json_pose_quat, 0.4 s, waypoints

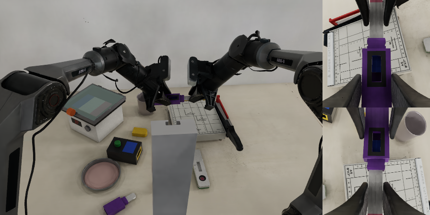R 393 -133 150, 34 45 -83, 94 -12 32, 15. L 407 -53 140, 19 -62 -76, -93 12 -33, 31. Camera -227 20 603, 78 -7 -62, -9 -100 0
{"right": {"position": [0.393, -0.133, 0.150], "rotation": [0.047, -0.689, -0.663, -0.289], "gripper": 0.015}, "left": {"position": [0.407, -0.053, 0.140], "rotation": [0.125, 0.578, -0.738, 0.324], "gripper": 0.031}}

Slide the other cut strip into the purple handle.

{"right": {"position": [0.394, -0.133, 0.152], "rotation": [0.046, -0.689, -0.662, -0.290], "gripper": 0.028}, "left": {"position": [0.407, -0.053, 0.141], "rotation": [0.126, 0.580, -0.736, 0.325], "gripper": 0.000}}
